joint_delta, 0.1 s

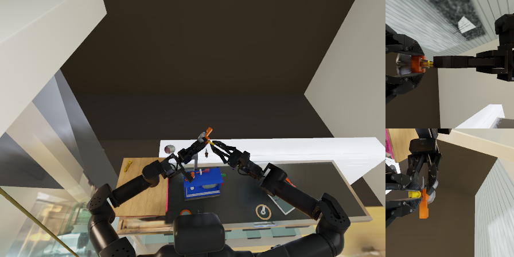R joints -103 -76 110 -117 -66 -17 3, 543 -119 383, 66 75 3, 71 -63 32, 15. L joints -68 41 -74 -100 -28 0 16, 570 -78 377, 51 -81 30, 27 -18 -95, 38. Camera -85 24 1179, 68 -4 -73, -3 -100 2

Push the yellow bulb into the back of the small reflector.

R500509499506498503496485 L500500500500500500500463
